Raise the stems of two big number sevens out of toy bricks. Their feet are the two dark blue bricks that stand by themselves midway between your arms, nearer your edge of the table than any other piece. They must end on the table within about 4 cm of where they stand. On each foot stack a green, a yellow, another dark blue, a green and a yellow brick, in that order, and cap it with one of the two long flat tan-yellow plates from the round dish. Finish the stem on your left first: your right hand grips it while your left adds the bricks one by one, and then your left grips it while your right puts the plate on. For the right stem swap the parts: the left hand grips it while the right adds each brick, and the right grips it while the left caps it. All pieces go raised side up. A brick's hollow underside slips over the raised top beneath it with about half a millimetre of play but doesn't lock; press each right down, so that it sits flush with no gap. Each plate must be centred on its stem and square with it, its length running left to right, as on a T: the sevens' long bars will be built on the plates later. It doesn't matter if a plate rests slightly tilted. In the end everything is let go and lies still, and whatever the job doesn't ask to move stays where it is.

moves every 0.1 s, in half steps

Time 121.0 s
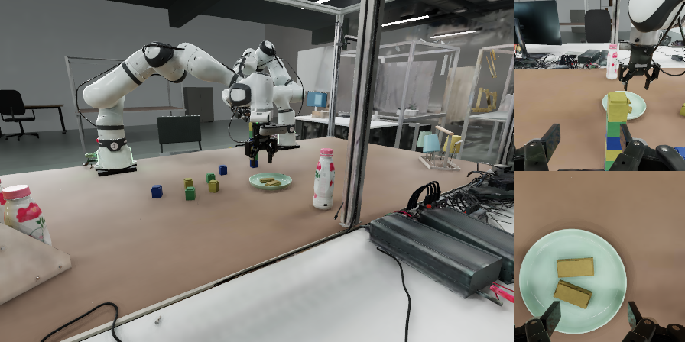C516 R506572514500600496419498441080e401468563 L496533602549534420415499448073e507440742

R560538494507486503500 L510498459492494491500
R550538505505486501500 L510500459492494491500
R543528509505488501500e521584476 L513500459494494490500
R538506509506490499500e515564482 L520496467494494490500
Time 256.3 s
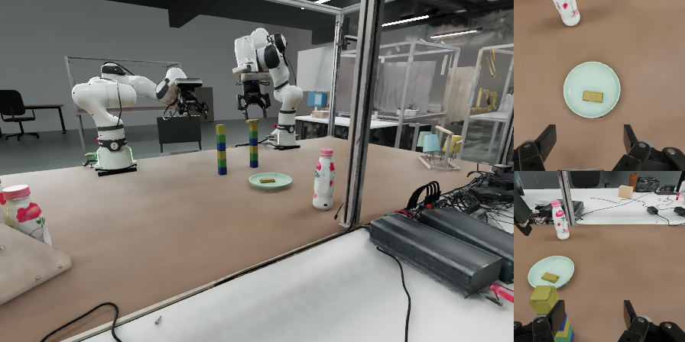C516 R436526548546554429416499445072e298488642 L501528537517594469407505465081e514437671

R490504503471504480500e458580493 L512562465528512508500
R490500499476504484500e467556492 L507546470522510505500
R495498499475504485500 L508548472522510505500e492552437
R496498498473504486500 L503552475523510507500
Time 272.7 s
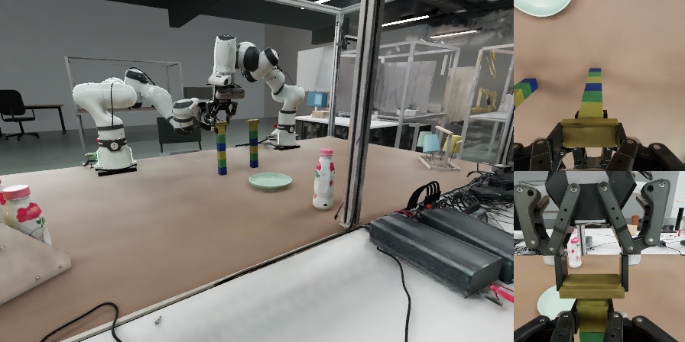C516 R460539550551527418415499447032e323493648 L460534552488597519415500448063e504461652

R498508501507498503490
R498508501507498503490
R498508501507498503490 L499502505498500497490
R498508501507498503490 L495504510496498498490
R498508501507498503490 L495504510
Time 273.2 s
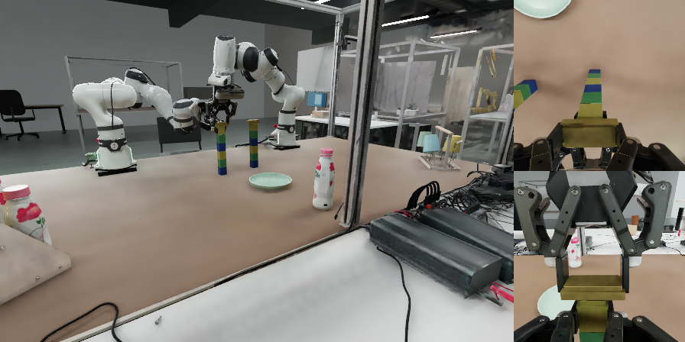C516 R460539550551527418415499447032e323493648 L459534552489598518415500448063e504461653

R498508501505498504490 L496500516
R498508501505498504490 L496502521
R498508501507498503490 L500500519
R498508501507498503490 L500500519
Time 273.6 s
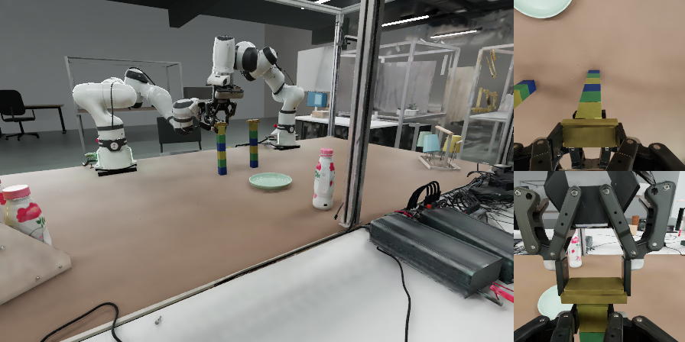C516 R460539550551527418415499447032e323493648 L459534553489598516415499447063e502459655

R498508501507500503490 L500500519
R498508501505500501490 L499502514
R499508498 L501504509
R499508498 L500504507
R499508498 L500504507
R499508498 L500504507
R499508498 L500504507
R499508498 L500504507
R500508500 L500504507
R500508500 L500502507
R499508498 L500502507
R499506498 L500502507
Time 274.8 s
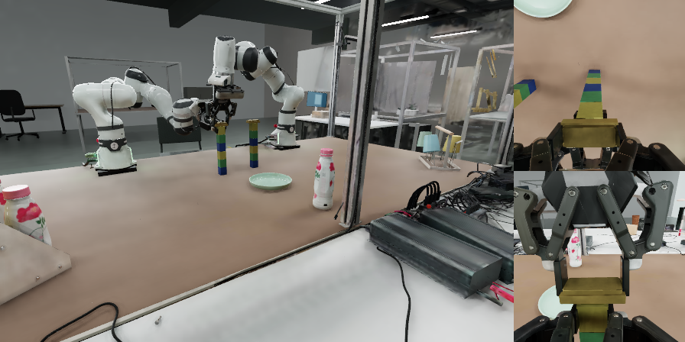C516 R460539551551527418415499447032e323493648 L459534553489598516415499447063e503459656

R499506498 L500502507
R499506498 L500502507
R499506498 L499502505
R499506498 L499502505
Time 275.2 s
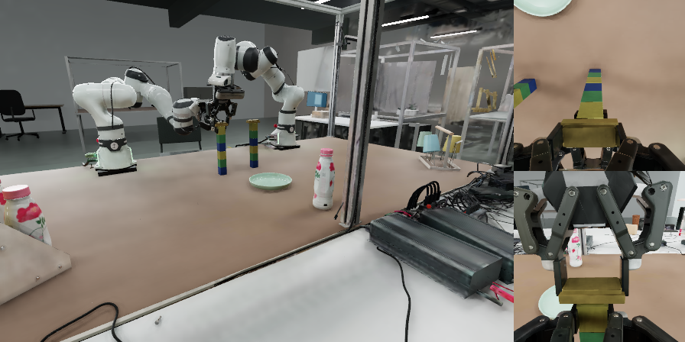C516 R460539551551527418415499447032e323493648 L459534553489598517415499447063e503459656

R498506497 L499502505
R498506497 L498502504
R498506497 L498502504
R498506497 L498502504
R498506497 L498502504
R498506497 L498502504
R498506497 L498502504
R498506497 L498502504495500496490
R498506497 L498504504490500492490
R498506497 L497502502487500489490
R498506497 L496502500483498491490
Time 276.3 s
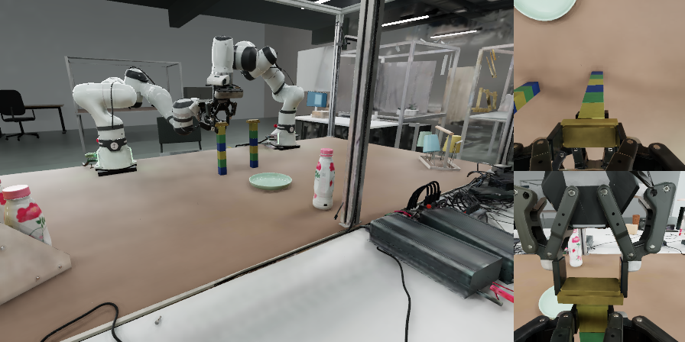C516 R460539551551527418415499447032e323493648 L460534553493599515414501449063e502459657

R498506497 L497500499484496493490
R499506498 L497500499485494495490
R499506498 L498500501489494497490
R499506498 L498498501491494501490
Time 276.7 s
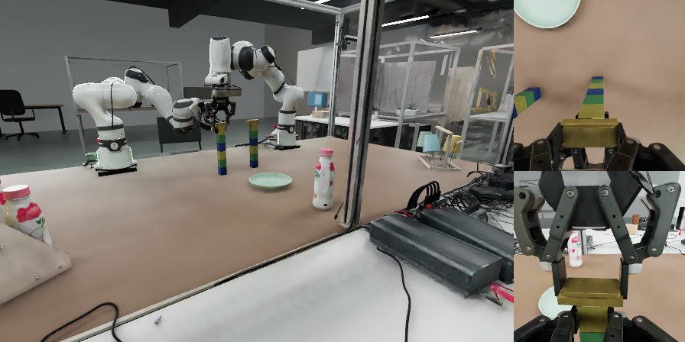C516 R460539551551527418415499447032e323493648 L460535553496599510414502450063e500457660

R499506498 L498498501494494501490
R499506498 L498498501494494501490
R499506498 L497498499494494501490
R499506498 L497498499496494500490
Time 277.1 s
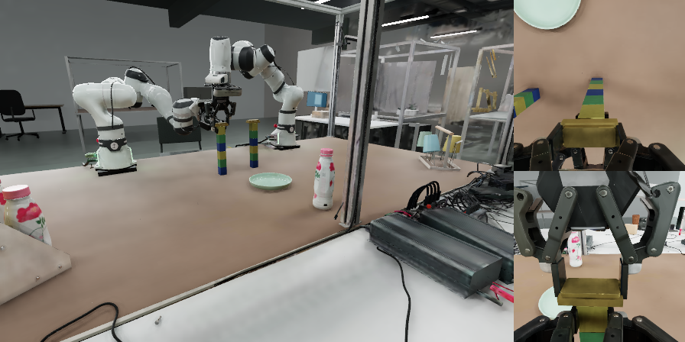C516 R460539551551527418415499447032e323493648 L460535553496600508414501449063e500456661

R499506498
R499506498
R499506498
R499506498
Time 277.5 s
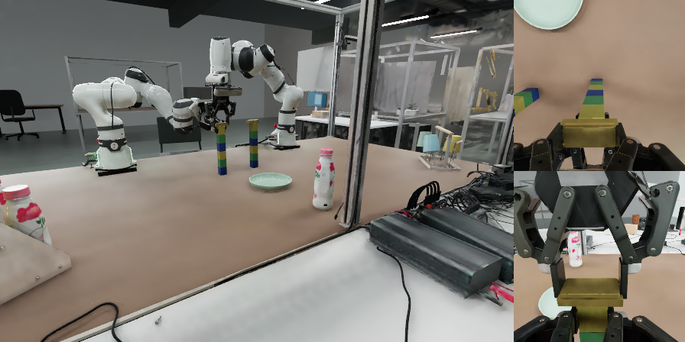C516 R460539551551527418415499447032e323493648 L460535553496600507415501447063e499456662

R499506498
R499506498
R499506498
R499506498 L497498499501500502526
R499506498 L497498499501500502526
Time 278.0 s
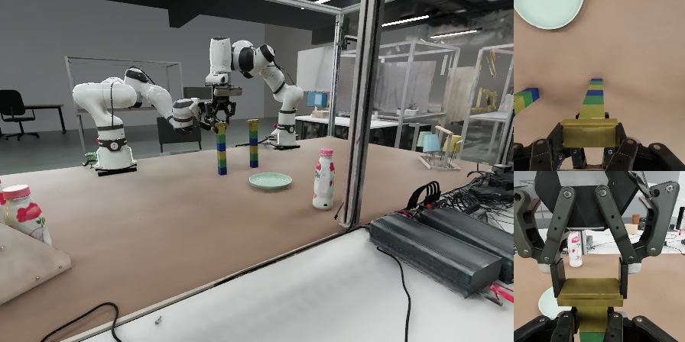C516 R460539551551527418415500447032e323493648 L460535553496600507415501447067e499456662

R499506498 L497496499501500502526
R499506498 L498496497499500503518
R499506498 L500494493
R499506498 L502492492
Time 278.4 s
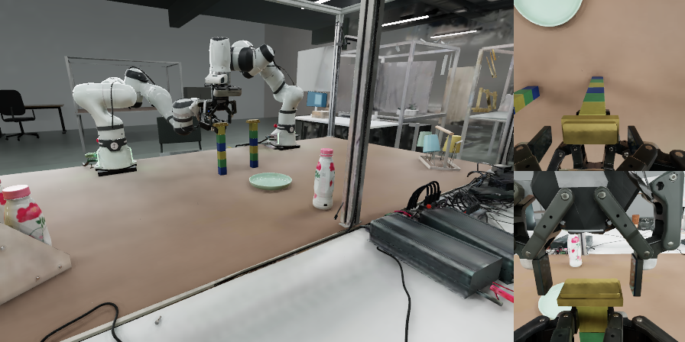C516 R460539551551527418415500447032e323492648 L459535554496600508415501447089e499455662

R500506500504498502540 L502472492
R500506500504498502540 L502454492
R500506500504498502540 L502438492
R502502499504498502540 L501428495
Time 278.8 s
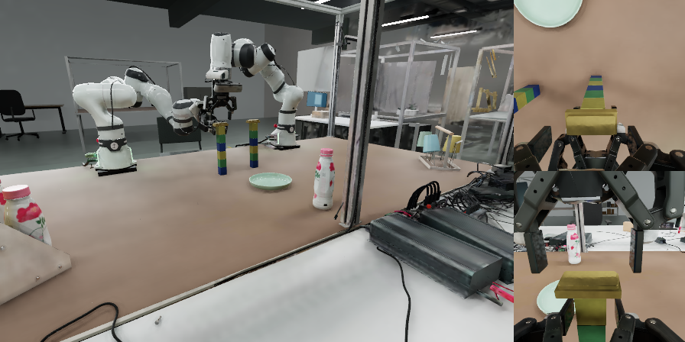C516 R459542551550529419415499447058e324492648 L459529554494600508415499447089e500454663

R504492500503498501536 L502426492
R506486499500498500523 L504428491
R495484515499500498510 L505432490
R482486532 L507434489499502494500
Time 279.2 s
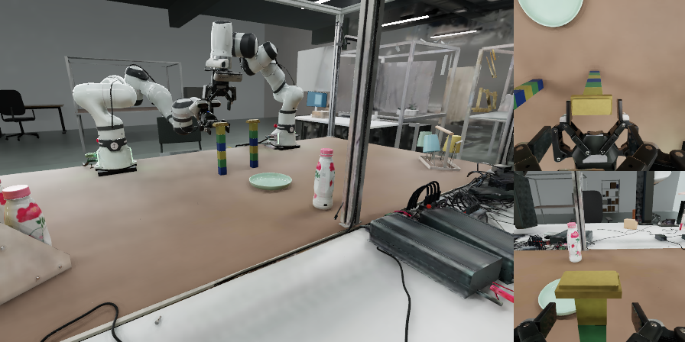C516 R459541551551530419415500447088e323489647 L458519555492599508415498447089e503452662

R471490548 L507454489498502492500
R461492556 L509472488498502492500
R462492546 L509490488498500492500
R464488538 L510498489498500492500
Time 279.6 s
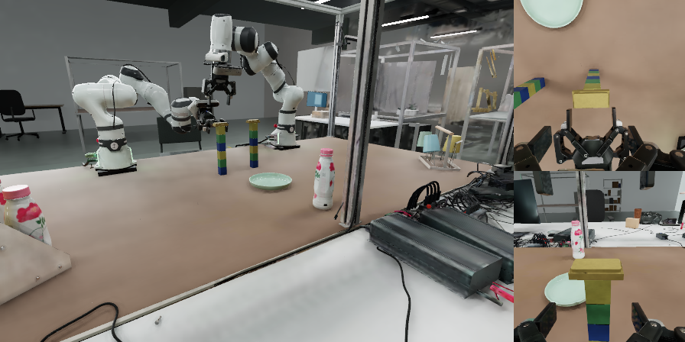C516 R456542558551531420416499446088e317489647 L458514555492599508415497447089e504452661

R470484528 L512500488498500492500
R474482523 L512502488498500492500
R477482521 L510502489498500492500
R479482520 L510502489498502492500
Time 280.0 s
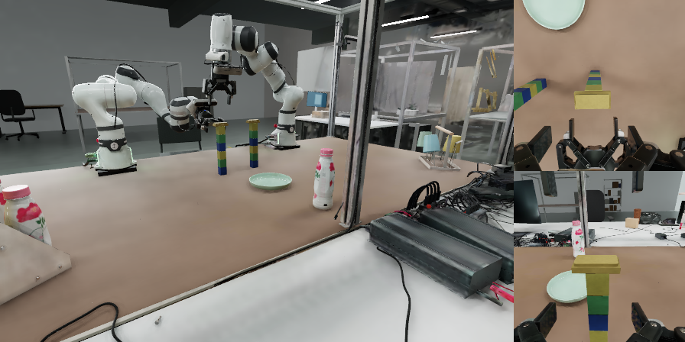C516 R454541562551531420416499446088e312489646 L459513554493599508415498447089e504452661

R478484518e465500493 L505504492499502494500
R478484518e465500493 L501506495
R478486518 L500504496
R480488514
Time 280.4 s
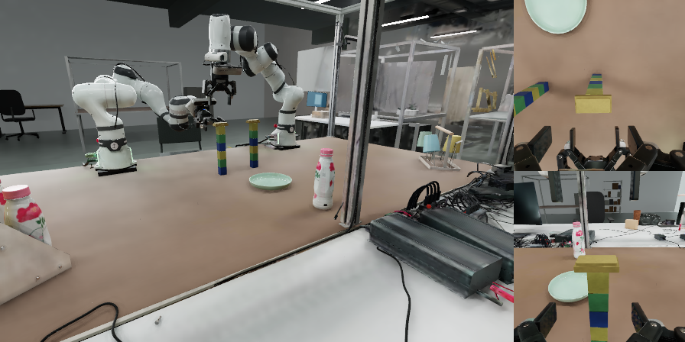C516 R452539564552530420416499446088e309488645 L459514553496600507415500447089e503454660

R483490510
R485492507
R489492504
R489492504
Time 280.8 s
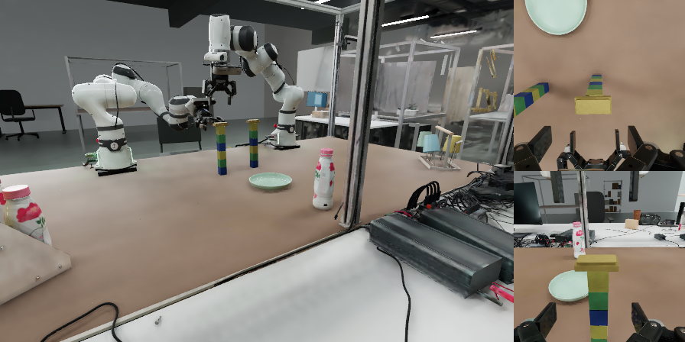C516 R452539565551530420416499446088e308488645 L459514553496600507415500448089e503454660

R489492504
R491492505
R494494506
R498496501
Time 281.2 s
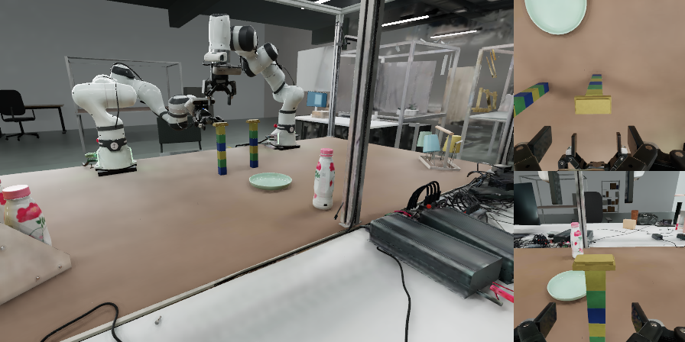C516 R450539566550530419415500447088e306488645 L459514553496600507415500448089e503454659

R501496497
R502496496
R502496496
R503496498
R503496498
R503496498
R503496498
R503496498
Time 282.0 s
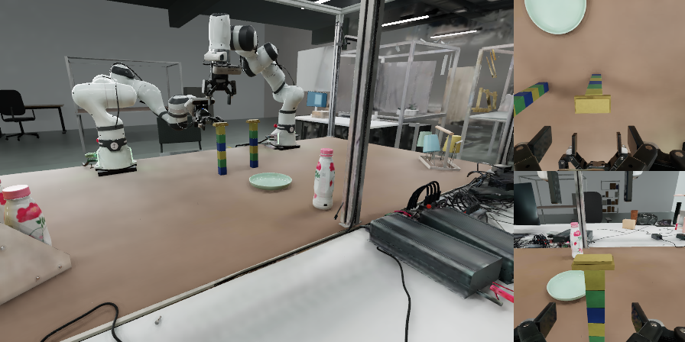C516 R450539565550530419415500447088e306488644 L459514553496600507415500448089e503454660

R503496498
R503496498
R503498498
hold
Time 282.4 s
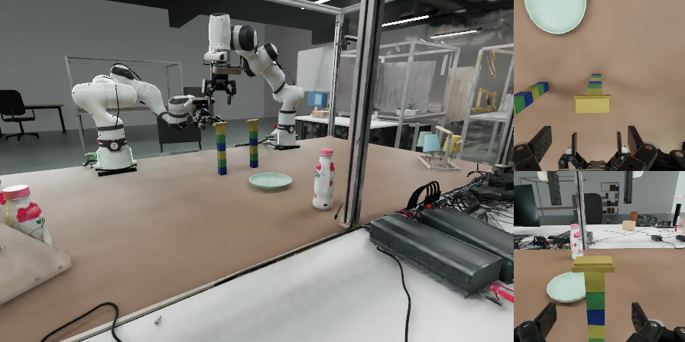C516 R450538565551529419415500447088e306489645 L459514553496600507415500448089e504454660

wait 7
R502502503
R502502503
R502502503
R502502503
R502502503
R502502503
hold
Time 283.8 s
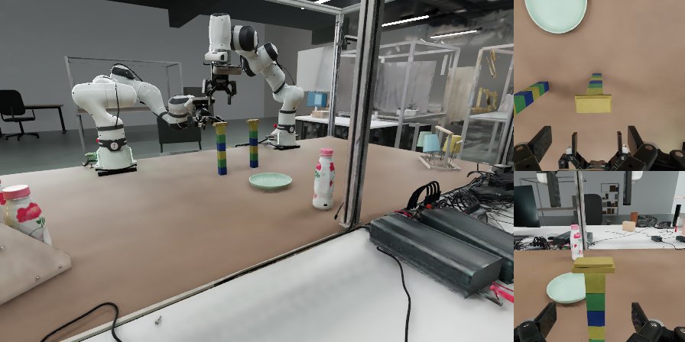C516 R450538565551529419415500447088e306489645 L459514553495600508415500447089e504453660

hold
hold
hold
hold
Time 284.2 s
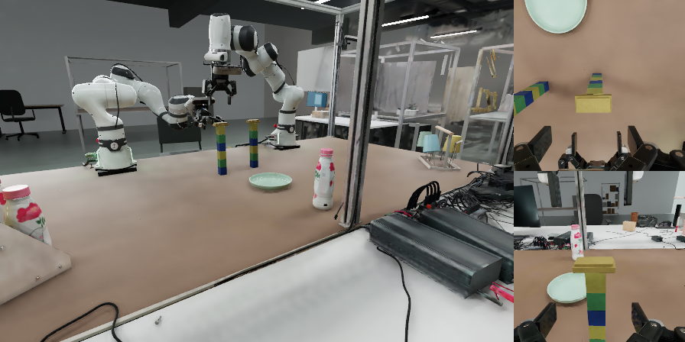C516 R450538565551529419415500447088e306489645 L459514553495600508415500447089e504453660

done
